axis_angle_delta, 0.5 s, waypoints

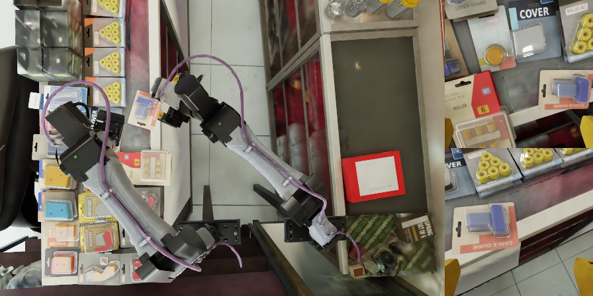R 422 288 182, 33 65 -68, 91 -42 4, 85. L 304 443 227, 14 20 -97, 96 -27 8, 92. Camera 273 188 974, 1 -6 -100, -1 -100 6

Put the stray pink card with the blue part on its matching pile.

right position: 1.7 -18.7 3.3; rotation: -0.39 0.24 -0.89 24.6; gripper: 8.6
left position: 10.1 -5.6 -8.4; rotation: -0.86 0.36 -0.36 10.0; gripper: 9.3
